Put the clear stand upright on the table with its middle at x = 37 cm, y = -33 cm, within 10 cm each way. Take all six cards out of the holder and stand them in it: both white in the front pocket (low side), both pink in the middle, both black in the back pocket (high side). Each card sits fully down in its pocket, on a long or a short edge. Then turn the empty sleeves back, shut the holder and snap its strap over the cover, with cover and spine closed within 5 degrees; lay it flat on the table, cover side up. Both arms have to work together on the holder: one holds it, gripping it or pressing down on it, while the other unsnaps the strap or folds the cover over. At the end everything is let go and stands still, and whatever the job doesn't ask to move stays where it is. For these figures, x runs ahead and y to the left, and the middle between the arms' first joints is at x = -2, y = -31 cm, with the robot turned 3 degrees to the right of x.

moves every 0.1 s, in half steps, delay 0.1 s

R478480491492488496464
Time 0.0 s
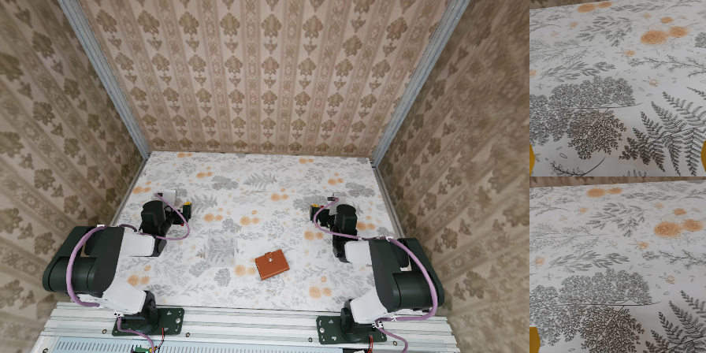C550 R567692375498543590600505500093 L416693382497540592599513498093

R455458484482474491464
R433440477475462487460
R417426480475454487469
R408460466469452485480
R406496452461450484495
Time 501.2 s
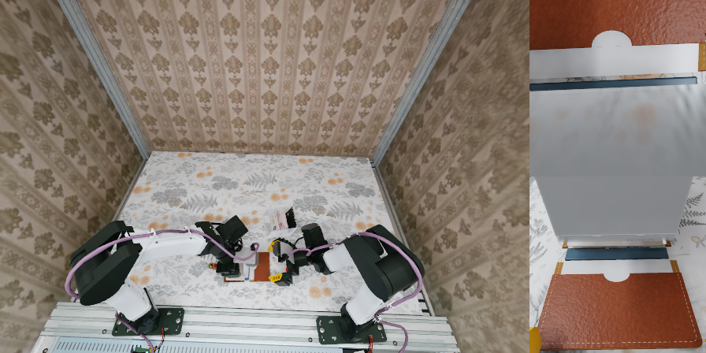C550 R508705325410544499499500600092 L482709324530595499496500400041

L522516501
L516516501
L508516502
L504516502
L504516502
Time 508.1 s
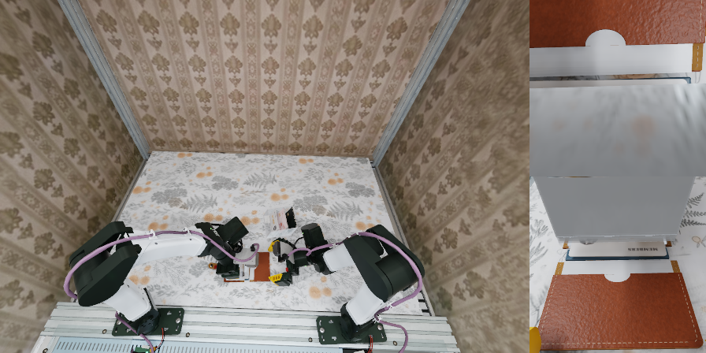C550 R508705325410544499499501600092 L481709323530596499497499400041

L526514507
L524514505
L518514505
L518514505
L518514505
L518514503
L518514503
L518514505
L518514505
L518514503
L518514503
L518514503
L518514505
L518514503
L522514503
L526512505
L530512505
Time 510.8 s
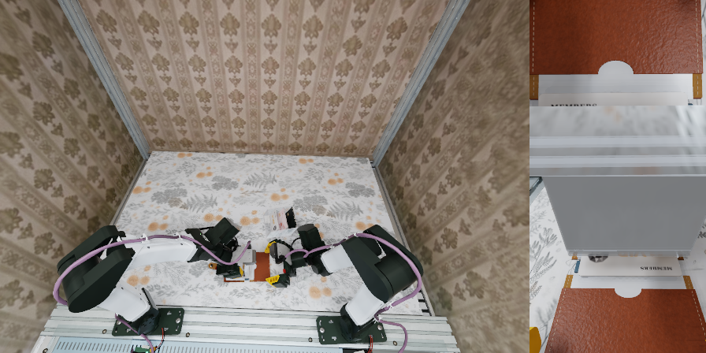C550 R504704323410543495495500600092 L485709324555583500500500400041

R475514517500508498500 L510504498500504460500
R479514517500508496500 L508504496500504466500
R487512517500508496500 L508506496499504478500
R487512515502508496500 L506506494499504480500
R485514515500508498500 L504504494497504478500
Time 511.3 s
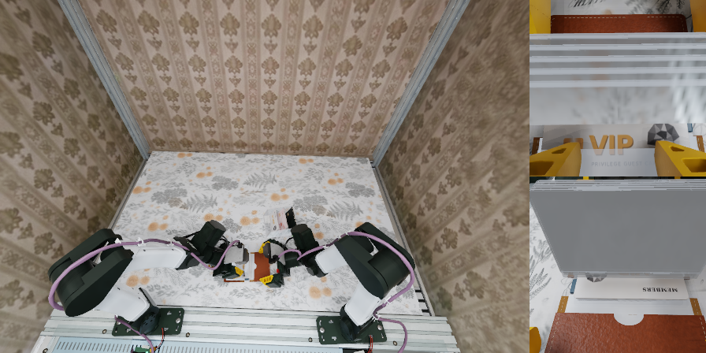C550 R500704324410543496495500600092 L485708324571570501500501400041

R483514513500508498500 L502504494497502474500
R483514513500508496500 L502504494497502476500
R489512515502508498500 L504504494497502484500
R495512516502508498500 L504504496496502490500
R499514516500508496500 L504506496494502496500
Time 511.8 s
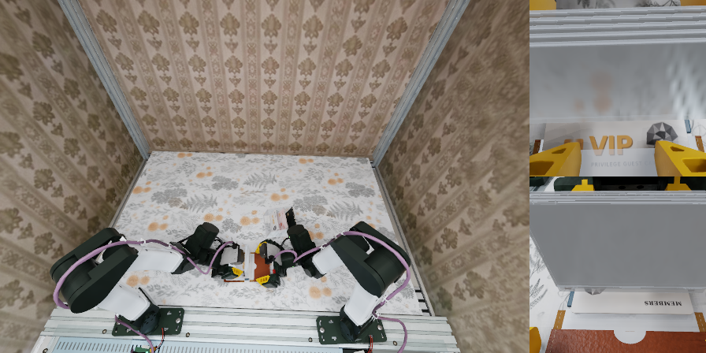C550 R497705323410543496496500600092 L485708324579561501499503400041

R501514514500506496500 L504506496494502496500
R501514514500506496500 L504506496
R500514510500506496500 L504506496
R502516510500506496500 L504506496
R502516510500506496500 L502506496
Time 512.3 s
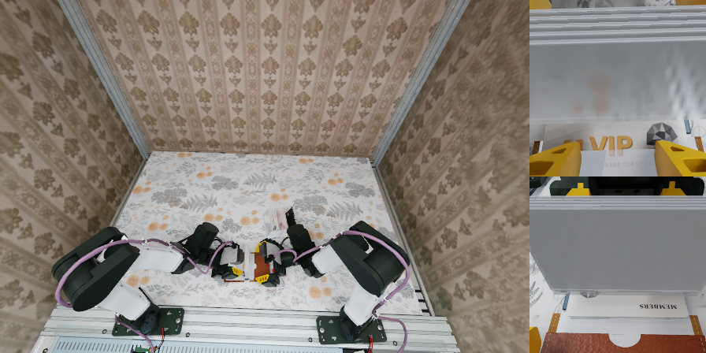C550 R497704324410542496496500600092 L485708324580560500498502400041

R502516510500506496500 L502506496
R502516510500506496500 L500506496
R502516510500506496500 L500506496
R502514508500506496500 L500506496
R500506508 L500506496
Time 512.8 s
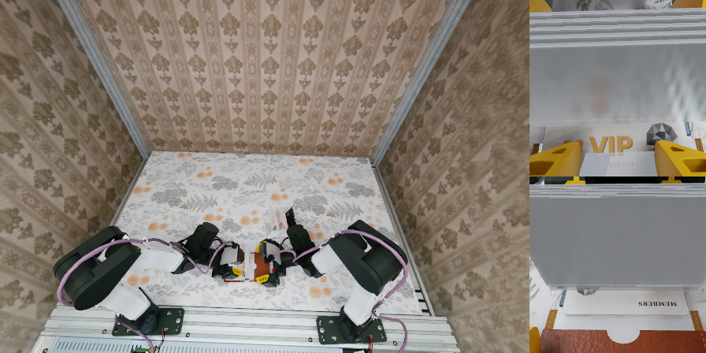C550 R497706324410544497497500600092 L486708324580560500498502400041

R500502506 L500506496
L500506496
L500506496
L498504496
L498504496
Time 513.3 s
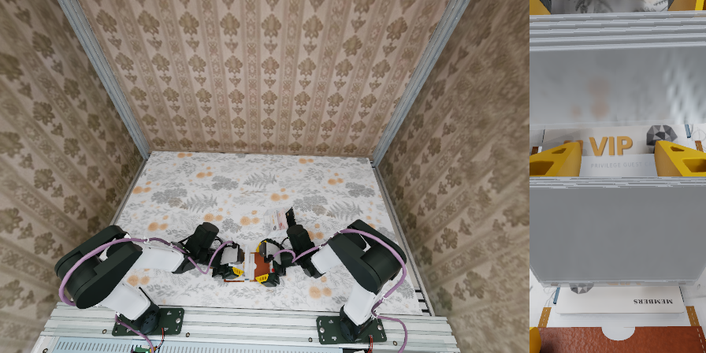C550 R497706325410544498498500600092 L486708324581559499497502400041

R488504501 L498504496
R480506499 L498504496
R480506499 L498506496
R480502501 L498504496
R482500505 L498504496
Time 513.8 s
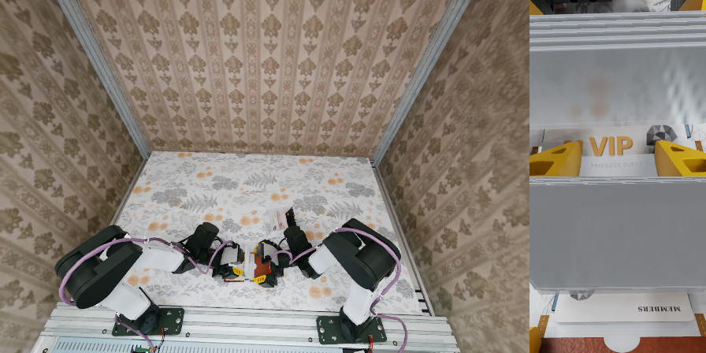C550 R495707325411545498498501600092 L486708324581559499498502400041

R480500503 L498504496
R480502501 L498504496
R480502501 L498506496
R482502501 L498506496
R490502500 L496506498
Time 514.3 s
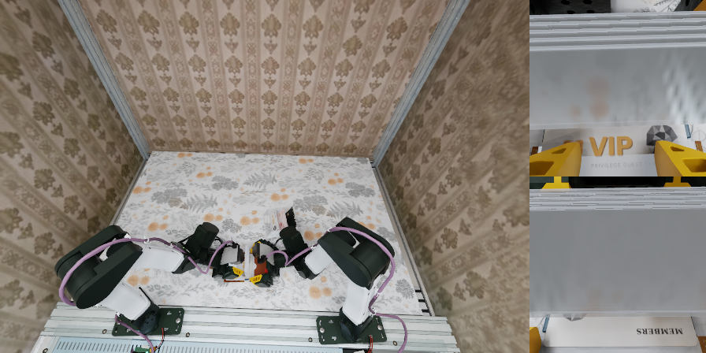C550 R491707325410544499498500600092 L486708324581559499498501400041

R494502500 L496504498
L496504498
L498506496
L498504496
L498504496
L496504498
L496504498
L496504498
L498504496
L498506496
L498504496
L496506498
L496504498
L498504498
L498506496
L498504496
L496504498
L496504498
L498504498
L498506496
L498504496
L496504498
L496504498
L496504498
L498504496
L498504496
L498504496
L496504498
L496504498
L496504498
L498504496
L498504496
L498504496
L496504498
R502502500500500500495 L496498498
R502502500500500500495 L496492498
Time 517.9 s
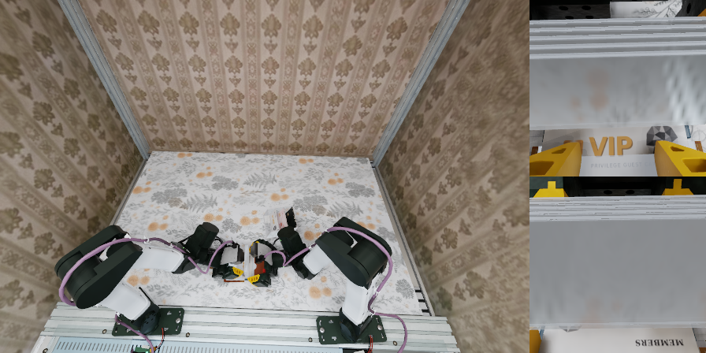C550 R490707325410544499499500600092 L486708324581559499498501400041

R502502500500500500495 L498490496
R502502502500500500495 L498484498
R502502502500502500495 L498478500
R502502502500502500495 L500476502
R502502504500502500495 L502478504
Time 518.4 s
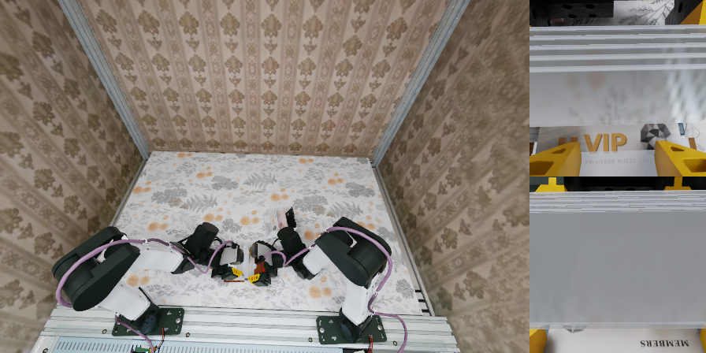C550 R490707325410544498498500600085 L485708323580560498498499400041

R502502504500502500495 L504480506
R502502504500502500495 L506480510
R502502504500502500508 L508478510
R502502504 L508478510506498498500
R502502504 L509478512506498498500
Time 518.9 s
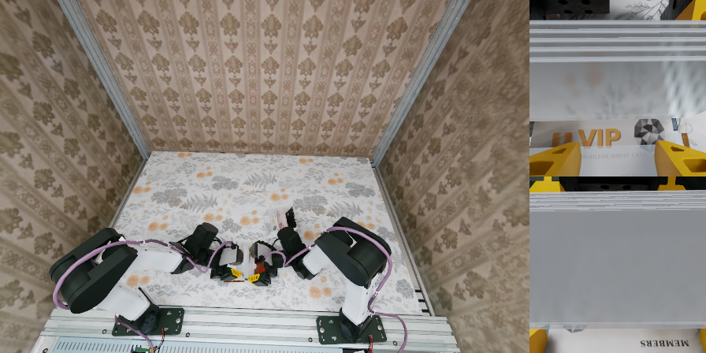C550 R490708325410544498498500600084 L485708323579561497498498400041

R502502502 L507478514506498498500
R504502502 L507478512506498498500
R504502502 L507478512506498498500
R504502502 L509478514506498496500
R504502502 L509478514506498496500
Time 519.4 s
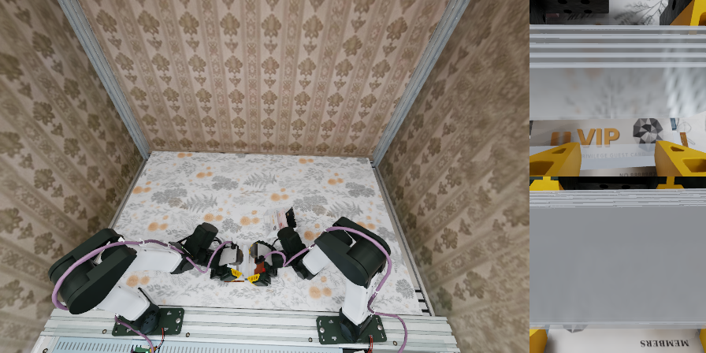C550 R490708325410543498498500600085 L485708322579561497498498400041

R504502502 L507480514506498498500
R504502502 L507480512506498498500
R504502502 L507480512506500498500
L509480514506500498500
L509480514506498498500
L509478514508500496500
L509478514508500496500
L507480514506498498500
L509480512506500498500
L509480512508500498500
L509480514508500496500
L509478514508498496500
L507480514506498498500
L507480514506498498500
L507480514508500498500
L509480514508500498500
L509480514508500496500
L509480514508500496500
L507480514508500498500
L509480512506500498500
L509480512506500498500
L509480514508500496500
L509478514508498496500
L509480514508500498500
L507480512508500498500
L507480514508500498500
L509480514508500498500
L509480514508500496500
L509480514508498496500
L507480514508498498500
L507480514508500498500
L507480514508500498500
L507480514508498498500
L509480514508500496500
L509480514508500496500
L507480514508500498500
L509480512508500498500
L509480512508500498500
L509480514508498496500
L509480514508500498500
L507480514508500498500
L507480514508498498500
L509480514508500496500
L509480514508500496500
L507480514508500498500
L509480512508500498500
L509480512508500498500
L509480514508498496500
L507480514508498498500
R512496501 L507472514508500498500
R522494501 L507466514508500498500
R538494500 L509466514508500496500
R546492500 L511468516508500496500
R550492500 L513468519510500494500
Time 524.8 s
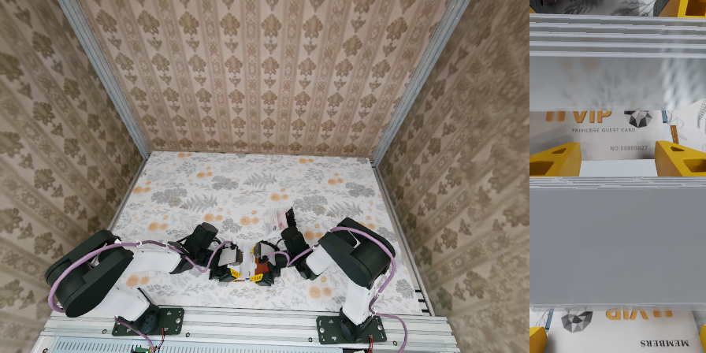C550 R494707325410544500499499600085 L484708321578562496499495400041

R550490498 L515466521512500493500
R552490496 L505454522514500491500
R552488492500494502500 L493440520514500491500
R546472490500492504500 L489436521504490494500
R540458488500490504500 L491436520494484496500
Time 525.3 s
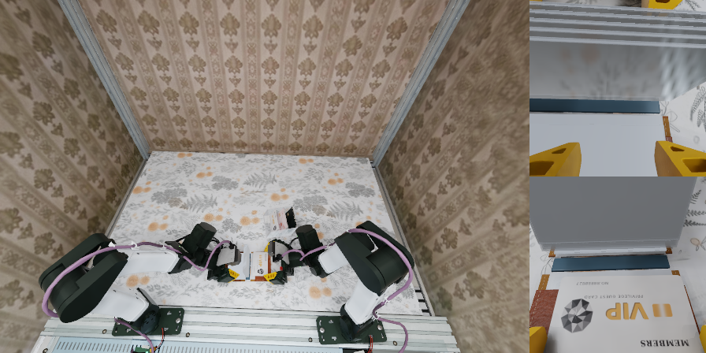C550 R505708326411546502502500600085 L482706321577563496500494400041

R525430487500490506500 L493444516482478499500
R512404489500488510500 L493448518476472501500
R498410496501488514500 L497452520484478499500
R492404508501490514500 L499454520482476499500
R494406510499492512500 L499454522480472499500
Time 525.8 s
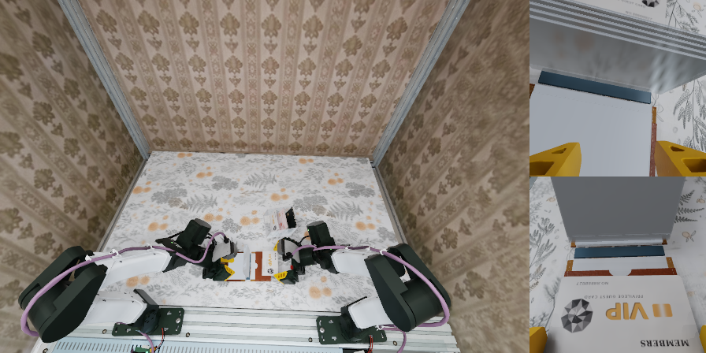C550 R513700324413550501502501600085 L478702321575566496514479403041

R495402530504490496500 L497452524478466501506
R494404548507490482500 L497448526476464501506
R495424560507490468500 L499450526476464503505
R501450556502492458500 L499452526474462503500
R504472552498492452500 L499452524474462503500
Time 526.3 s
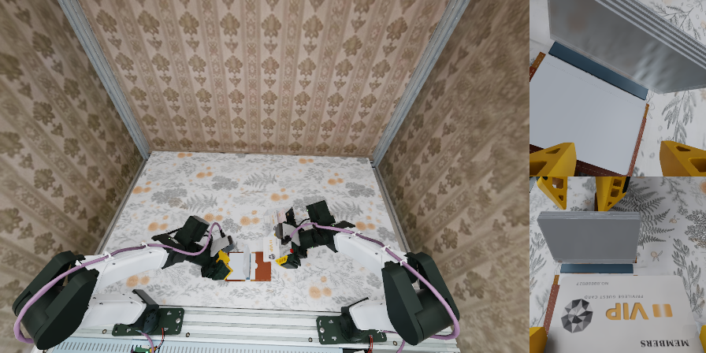C550 R514686334422562500499497600085 L475700321571570495536458416047

R502476550498492448500 L499452524474462503500
R500472552500492450500 L501450524476460505505
R501468558502492450500 L503450524478458507500
R505476560502494450500 L505450524480458507500
R507480560502494448500 L507450524482456509500
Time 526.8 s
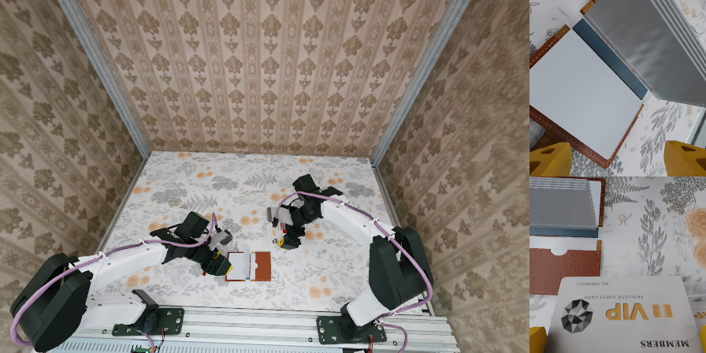C550 R515683345445583497494499600084 L474698321567575496556447436052

R509488562502496448500 L509450522482458509500
R509490560504496450500 L511450520484460509500
R504492544502498464500 L509454522492468504500
R504492536503498468500 L511456520492470504505
R500490534503498470500 L511456520494472504505
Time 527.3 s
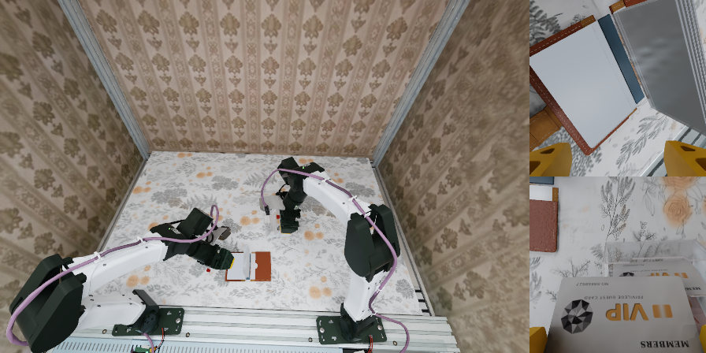C550 R519684357476597496491502600084 L473695321559581497574444463054

R494488540505496472500 L513454519494474502500
R487490533505498484500 L513454521492470504500
R487490521504500492500 L513456519486464507500
R483490515 L513456517482462509500
R477490519 L513460517480460511500
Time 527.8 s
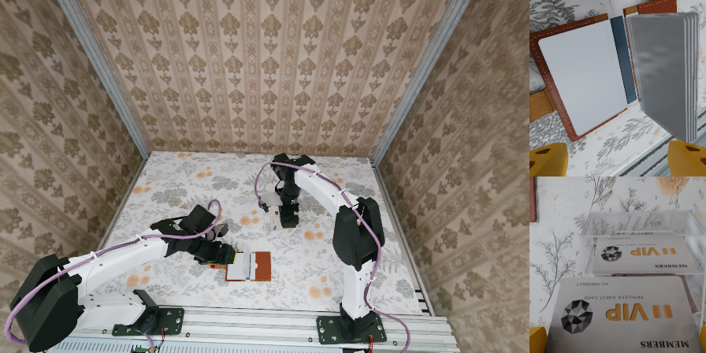C550 R521684361490599495489504599084 L474691322555584498582445485056

R473492521506500506500 L509468516488470509500
R471492521506500506500 L507474514496480504500
R469490521506502506500 L505478514502490500500
R469490523506502508500 L509476516508496498500
R469492521506502508500 L511474518510498498500
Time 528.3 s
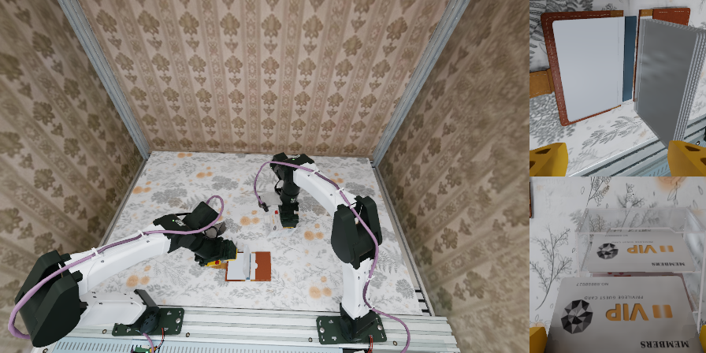C550 R521685362491599495489503599084 L474690321551586496586449501056

R469492519506502508500 L511474518510500498500
R467492522506502508500 L511474518512500495500
R467492524506502508500 L513474519512500495500
R467490524506502508500 L513474519512500495500
R469488519506502508500 L513474519512502495500
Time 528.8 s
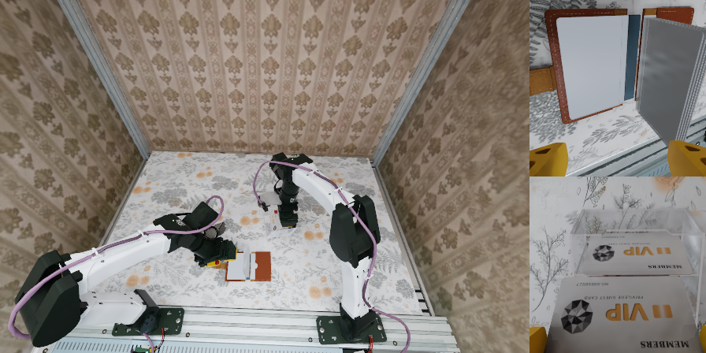C550 R520686363491599495489504599084 L473690321550586496587450502056

R469488517506502508500 L513474519512502495500
R471488515506502508500 L513474519514502495500
R471488515506502508500 L513472519514502495500
R471488515506502508500 L513472519514502495500
R471488515506502508500 L513472519514502495500
R471488515506502508500 L513472519514502495500
R473488513504502508500 L513472519514502495500
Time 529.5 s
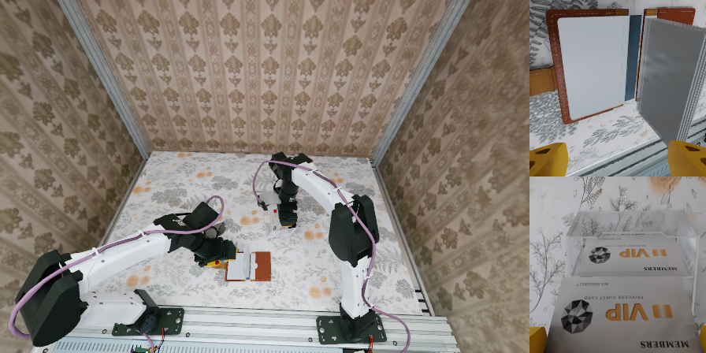C550 R519685364491599496488503599084 L473690321550587496587450502056

R478494509502502506500 L513476517512502495500
R486498507 L509482512508500496500
R490500502 L504490506506500496500
R490498502 L504492504
R490498502 L504492504
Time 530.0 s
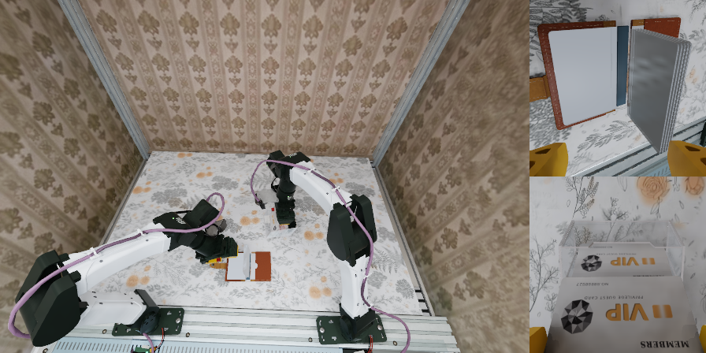C550 R517684365490599498487501599084 L475688323551586499586449500056

R490498502 L504492504
R492498500 L504492504
R492498500 L504492504
R492498500 L504492504
R492498502 L502492504
R492498500 L502492504
R492498500 L502496504
R492500500 L502500504
R492500500
R492498500
R492498500
R492498500
R492500500
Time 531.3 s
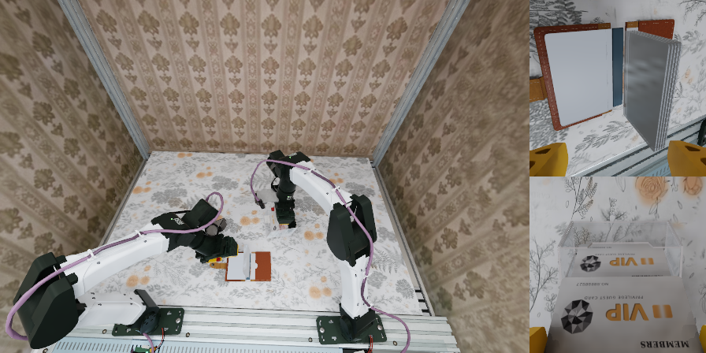C550 R517684365490599498488501599084 L475687323552585500585448499056

R492498500
R492500500
R492500500
R492500500
R492500500
R492500500
R494500502
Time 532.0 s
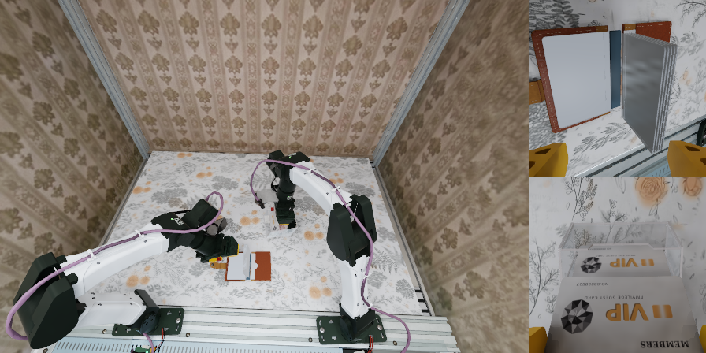C550 R517684365489599497489501599084 L475687324552585501585448499056

R496500502
R498498502
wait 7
R496512502
R492524502
R490536500
R490548494
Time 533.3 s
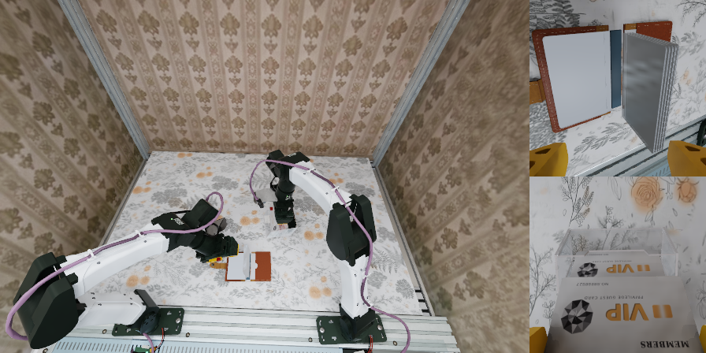C550 R515685366487599499489500599084 L475687324552585501585448499056

R492554492
R494552494
R494546496
R498536494
R498532494
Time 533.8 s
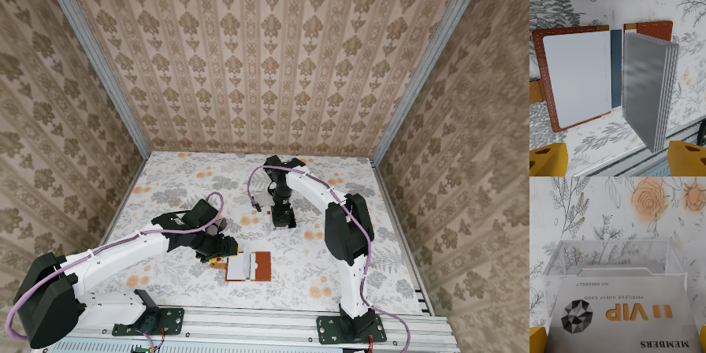C550 R514691366487599499489500599084 L475687324552585501585448499056

R500532492
R498536492
R498540490
R500536490
R502530492
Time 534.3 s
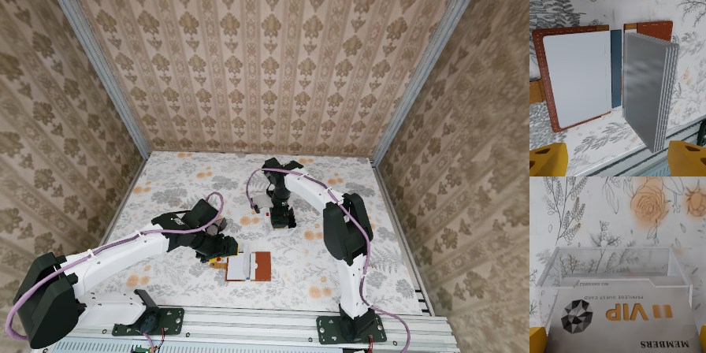C550 R513694366487599499489499599084 L475687324552585501585448499056

R504524492
R506522492
R506522490
R506522490
R506522490
R506520490
R506520490
R506520490
R506520490
R506520490
R506520490
R506520490
R506520490
R504516492
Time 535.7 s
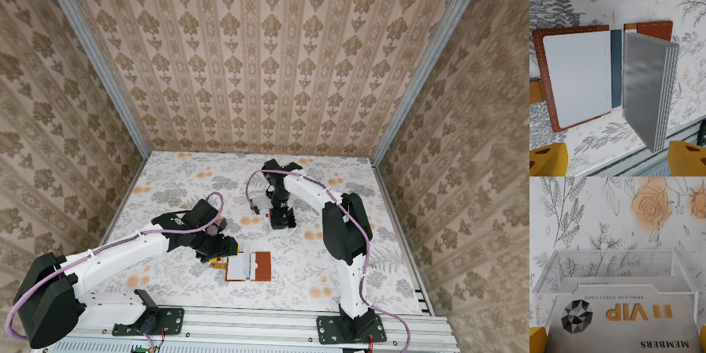C550 R513695366487599499489500599084 L475687324552585501585448499056

R502510496
R502506498
R502504498
R502504498
R502502498
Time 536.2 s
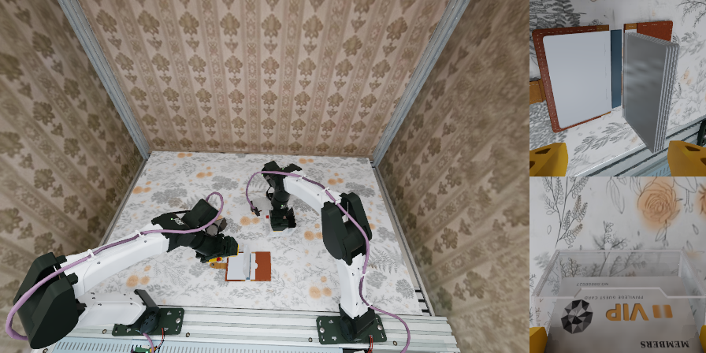C550 R513696365488599498489501599084 L475687324552585501585448499056

R502502498
R502502498500500500514
R502502498500500500509
R502502498500500500506
hold
hold
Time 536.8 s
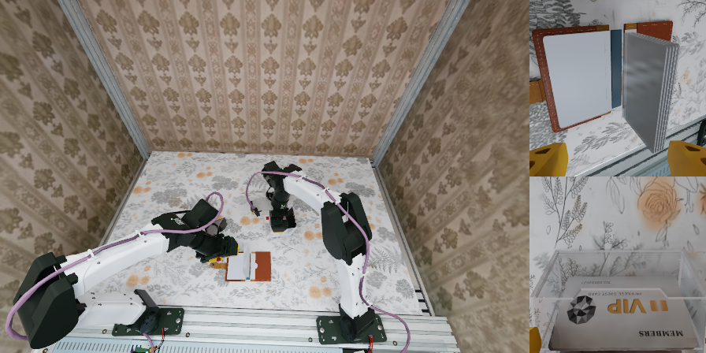C550 R513697365488599498489501599092 L475687324552585501585448499056

hold
R502492500
R500482502
R500472504
R500464506
R500464506
R500472504
R504480500
R504482500
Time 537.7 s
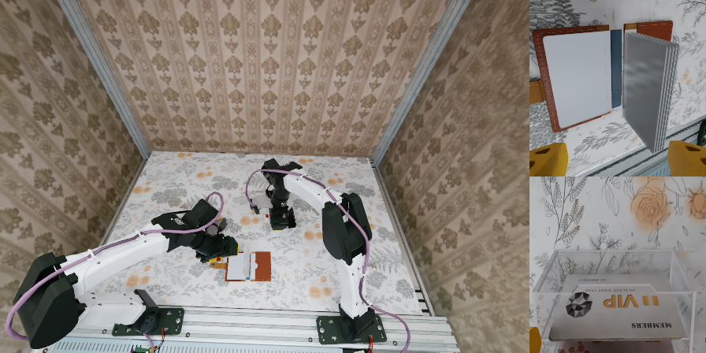C550 R512694366487599499489500599092 L475687324552585501585448499056

R502482502
R502482502
R500482504
R502482502
R502484502
R502484502
R502484502
R502484502
R500484502
R500478502
R500476504
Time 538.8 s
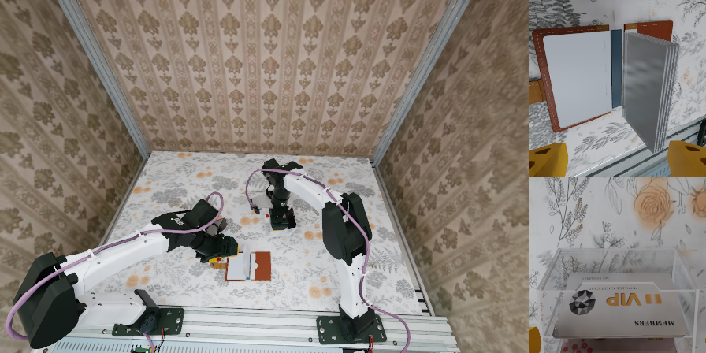C550 R513693366487599498489500599092 L475687324552585501585448499056

R502474502498500502500
R502476500498500504500
R502476500
R504474500498500504500
R508466502500500508500
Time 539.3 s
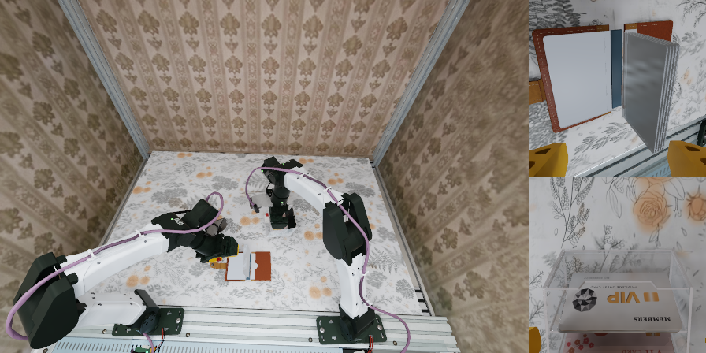C550 R512692366486599498489501599092 L475687324552585501585448499056

R514462503500500510500
R518456503501500512500
R526450503501500512500
R526444503503498514500
R524436501505498514500
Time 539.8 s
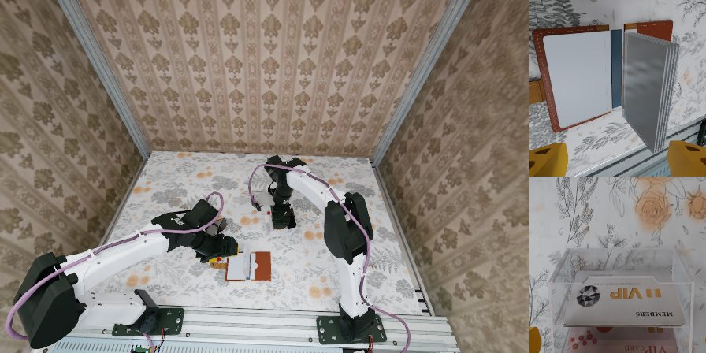C550 R514691365482598494490504599092 L475687324552585501585448499056

R522430501507496516500
R522428499507496516500
R518436499507496514500
R514446501508496510500
R508452502508498508500
